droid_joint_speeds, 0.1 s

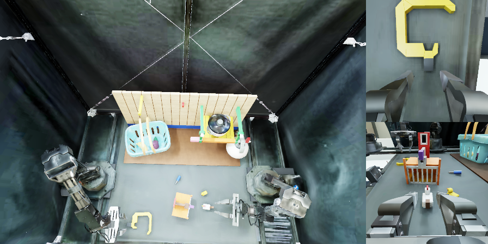R joints 66 21 68 73 -81 0, -132 -187 66, 10 98 -17, 99 -11 0, 33. L joints -60 -5 45 -161 -46 -75, -221 274 50, 2 -26 -97, -100 -4 -1, 39. Camera -216 12 1228, 44 -1 -90, 2 -100 2

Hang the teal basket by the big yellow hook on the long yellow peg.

[0.00, 0.00, 0.00, 0.00, 0.00, 0.00, 0.47, -0.01, 0.02, -0.01, 0.01, 0.01, -0.02, 0.37]
